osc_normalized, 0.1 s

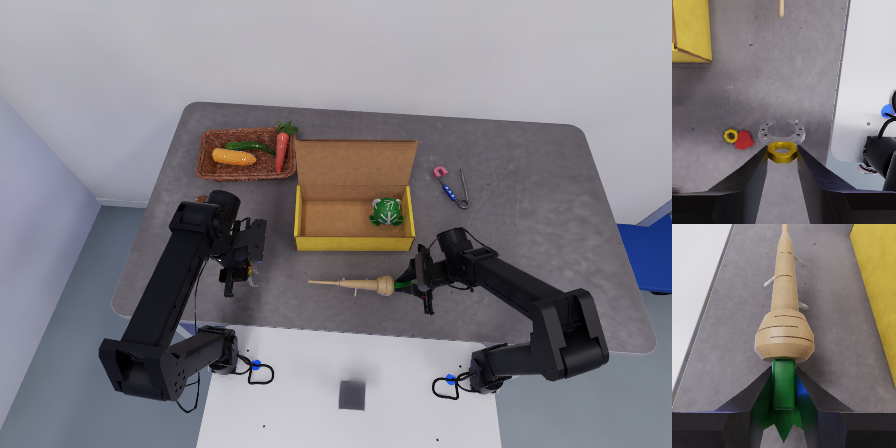R 201 -106 52, -3 71 -70, 100 6 1, 19. L 173 258 152, 5 -19 -98, -100 -7 -3, 24. Camera -160 45 957, 50 2 -86, 7 -100 2

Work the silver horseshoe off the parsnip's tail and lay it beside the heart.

[0.003, -0.037, -0.042, -0.027, -0.004, -0.013, 1.00, -0.005, 0.036, -0.038, 0.113, 0.013, -0.007, 1.00]
